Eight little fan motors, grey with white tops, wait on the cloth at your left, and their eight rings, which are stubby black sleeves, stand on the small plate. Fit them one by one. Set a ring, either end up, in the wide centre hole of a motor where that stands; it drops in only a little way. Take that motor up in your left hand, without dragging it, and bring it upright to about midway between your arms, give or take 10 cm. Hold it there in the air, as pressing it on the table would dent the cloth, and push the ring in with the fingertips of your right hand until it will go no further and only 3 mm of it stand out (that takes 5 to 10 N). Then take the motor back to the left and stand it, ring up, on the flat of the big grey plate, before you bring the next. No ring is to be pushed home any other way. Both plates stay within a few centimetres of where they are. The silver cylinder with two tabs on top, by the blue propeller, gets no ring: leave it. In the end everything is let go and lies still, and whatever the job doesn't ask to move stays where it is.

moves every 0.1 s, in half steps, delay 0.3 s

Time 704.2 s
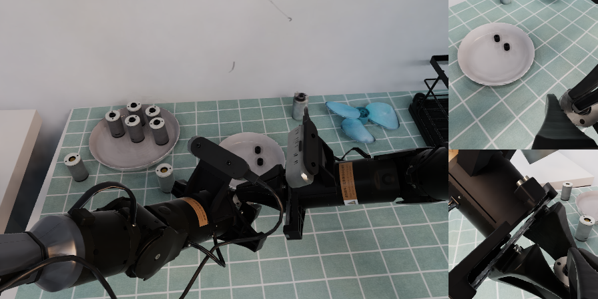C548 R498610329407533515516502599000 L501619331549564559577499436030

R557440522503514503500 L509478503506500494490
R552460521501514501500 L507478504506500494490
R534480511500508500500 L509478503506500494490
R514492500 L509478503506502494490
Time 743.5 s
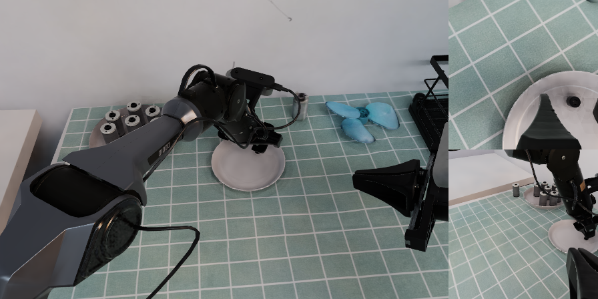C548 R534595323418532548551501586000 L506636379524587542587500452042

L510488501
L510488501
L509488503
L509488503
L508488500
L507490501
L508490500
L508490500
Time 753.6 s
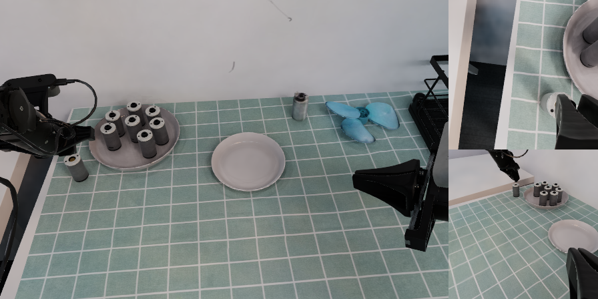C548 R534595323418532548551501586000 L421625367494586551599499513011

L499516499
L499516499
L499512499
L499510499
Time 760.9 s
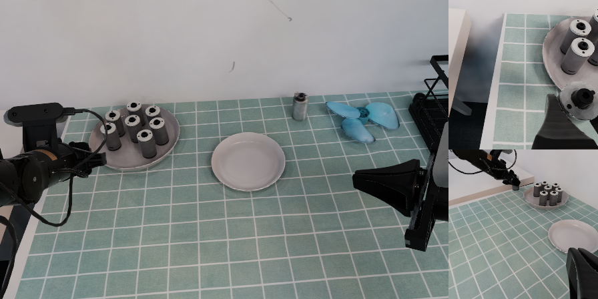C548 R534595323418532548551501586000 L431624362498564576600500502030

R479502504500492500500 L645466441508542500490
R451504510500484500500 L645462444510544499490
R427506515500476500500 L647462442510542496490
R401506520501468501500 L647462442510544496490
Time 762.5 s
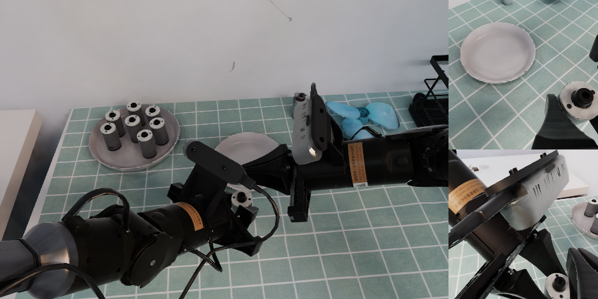C548 R498601330407532516517502598000 L500619330550563560577500436030

L509482508504500496490
L509482508506500497490
L509482508506500497490
L509482508506500497490
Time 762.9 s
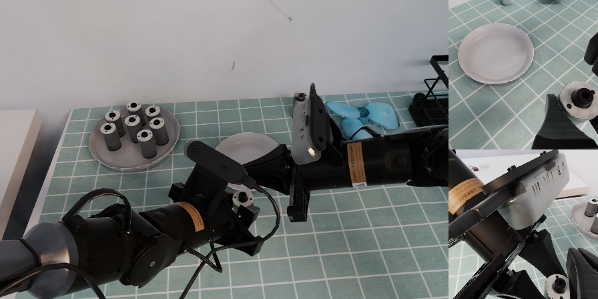C548 R498601330406532516517502598000 L501619330550563560577499436030

L510482507504502496490
L510482507504502496490
L510482507504500496490
L509482508504500496490
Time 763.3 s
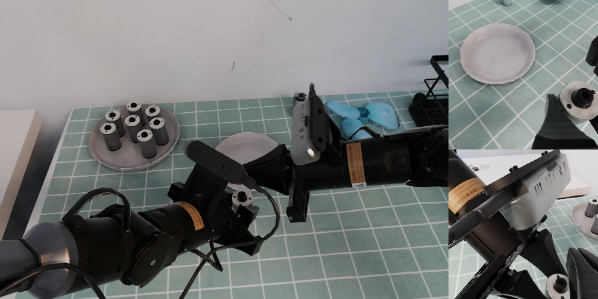C548 R498601330407532516517501599000 L500619330550563560577500436030

L509482508504500496490
L510482507504500496490
L509482508506500497490
R499512496 L509482508506502497490
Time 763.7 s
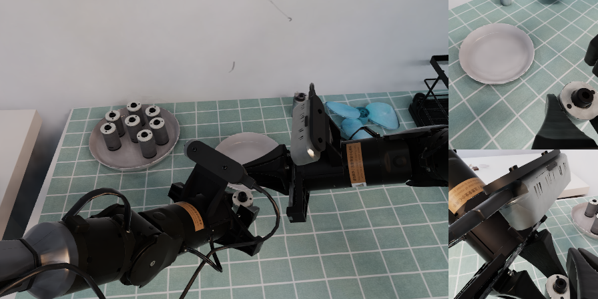C548 R498601330407532516517501599000 L501619330550563560577499436030

R496526493500498500500 L510482507506502497490
R497532492 L510482507504500496490
R499534493 L510482507504500496490
R501532493496500499500 L513476510506500494490
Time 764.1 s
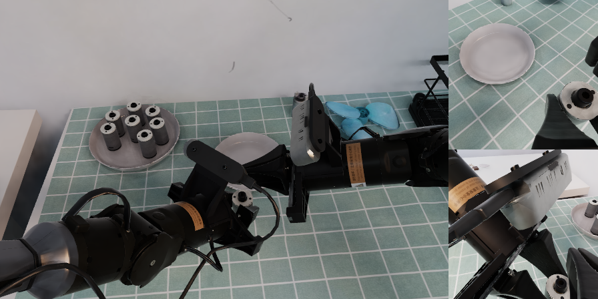C548 R498601330406532516517500599000 L500619330550563560577500436030

R504532493494500497500 L514470511507502493490
R506542491493500496500 L517462514511502491490
R507552490493500493500 L519454518514500489490
R510556490493500493500 L519446521515500487490
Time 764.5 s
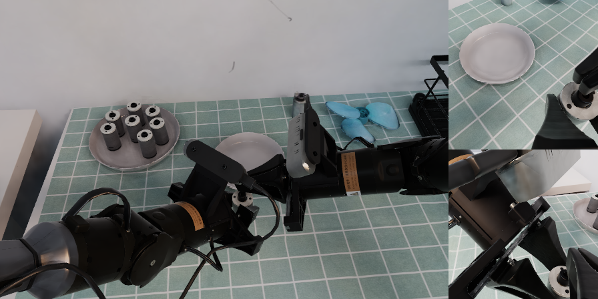C548 R498606330407533516516500599000 L500619330550563560577500436030

R513566487491502489500 L521434524518500484490
R515572487489502486500 L524426524520500483490
R517574486487502485500 L526418528522500480490
R515568487487502485500 L526418528524502481490
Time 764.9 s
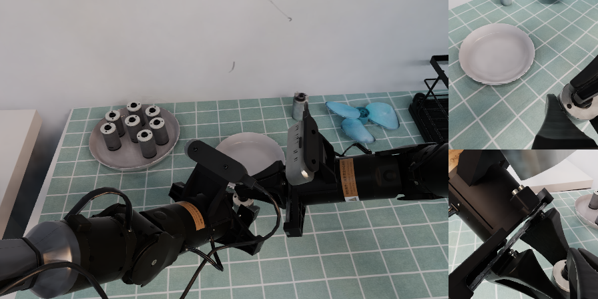C548 R498609330407533515516499599000 L501619330550563560577500436030

R515566487489502486500 L527418527524502481490
R510534490491500492500 L520438520517502486490
R503504494493500499500 L513460513511500491490
R501490496494500503500 L510470510508500494490
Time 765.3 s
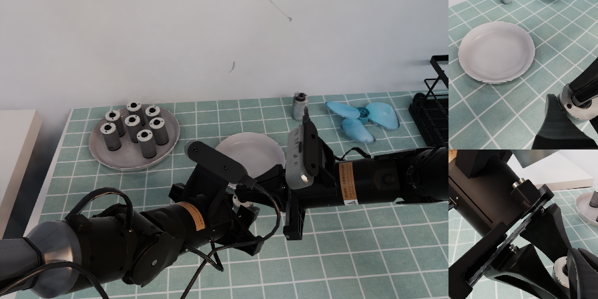C548 R498610330407533515516499599000 L501619330550563560577500436030

R499478499497500503500 L509480506506502497490
R501458499 L509478506506502494490
R504440499 L509476506506500494490
R533436510500508503500 L509476506506500494490
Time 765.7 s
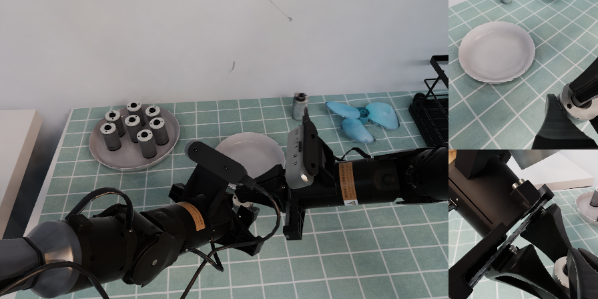C548 R498610329407533515516501599000 L501620330549563560577500436030

R558444521499514501500 L507478507507500496490
R554466519499514501500 L509478506506500494490
R534486508497508500500 L509478506506500494490
R516498498 L509478506504502496490
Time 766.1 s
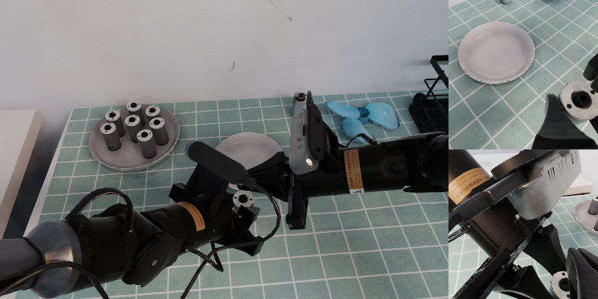C548 R500601331407532517518500598000 L501619330550563560577500436030

R507500496 L509478506506502497490
R507498496 L509478506506502497490
R508498497 L507478507506500497490
R507498496 L509478506504500496490
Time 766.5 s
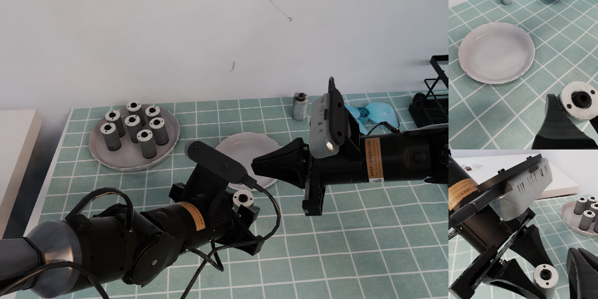C548 R504599332407532520521500598000 L501619330550563560577499436030

R507498496 L509478506504500496490
R508498497 L509478506504500496490
R508498497 L509478506504500496490
R507498496 L509478506504500496490
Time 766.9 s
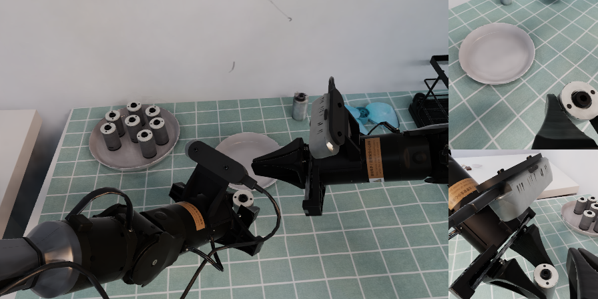C548 R504599332407532520521500598000 L501619330550563560577500436030

R507498496 L509478506504500496490
R507498496 L510478504504502496490
R518496493497504500500 L499478513504498496490
R528496491497508500500 L486476523504494496490
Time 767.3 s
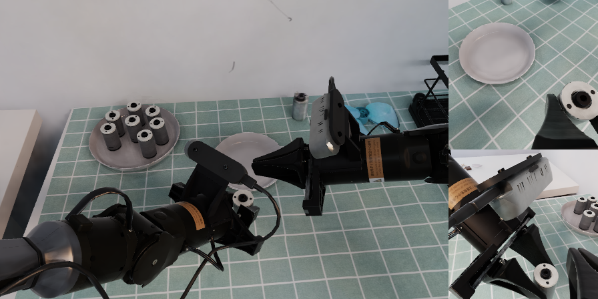C548 R504600332407532520521500598000 L501619330549563560577500436030

R552492484497514500500 L456476544504484496490
R572490478499520501500 L431474564503476497490
R597486475500528500500 L406470584503466497490
R612484472501534501500 L389468598503462500490
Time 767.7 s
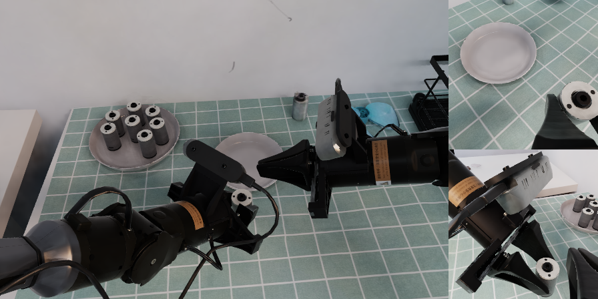C548 R507599330408533522524501597000 L498619332548563561579500439030

R609484472501534501500 L379468605503460500490
R599486474501534501500 L375474607501458499490
R572488481501526501500 L372480604500460500490
R552492487501518501500 L372482604500462500490
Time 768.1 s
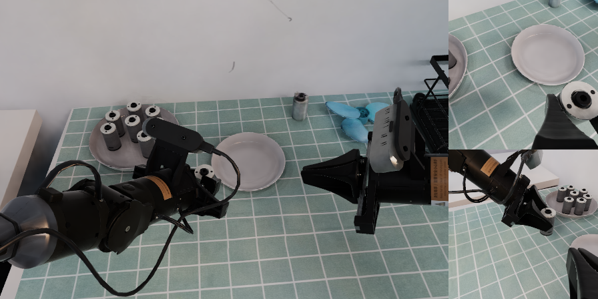C548 R524597326413533537540502592000 L481617346534563570590500456030

R530496496500512500500 L375488598499464499490
R516498498500506500500 L379494594500466500490
R506498497 L394512578501472499490
R504500499 L409526567501476499490
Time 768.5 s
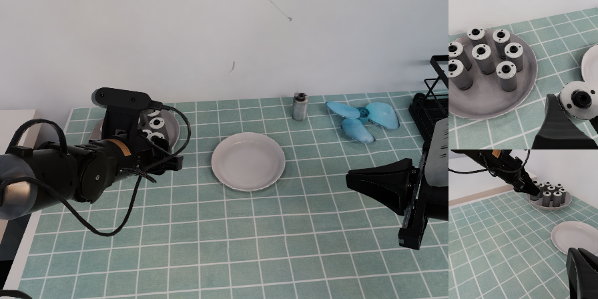C548 R534595323418532547550500587000 L460617363517564574597500477030

R504500499 L434542550501484499490
R504502499 L454550541506488500490
R504502499 L473546533508494500490
R504502499 L486540528508498500490
